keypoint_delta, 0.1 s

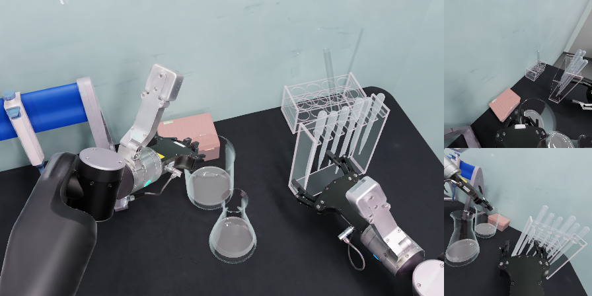R 162 678 471, -55 8 83, 77 -34 54, 69. L -57 665 520, 42 57 71, 86 0 -51, 8. Camera 799, 0 79 61, 100 0 0

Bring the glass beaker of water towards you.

L483500488489500508503500498
